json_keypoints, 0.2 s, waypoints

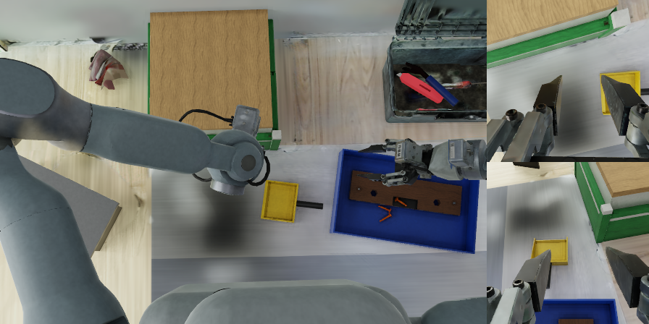R 311 -234 292, 11 76 -64, 99 -15 0, 51. L 359 18 253, 25 -7 -97, -26 -97 0, 35. Camera 133 31 1330, 18 -1 -98, -3 -100 0
{"right": {"points": [297.2, -325.0, 368.8, 275.4, -228.4, 292.3, 345.8, -238.8, 292.2]}, "left": {"points": [329.2, 26.8, 369.0, 351.8, -8.4, 253.2, 366.0, 45.1, 252.9]}}

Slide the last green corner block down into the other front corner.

{"done": true}
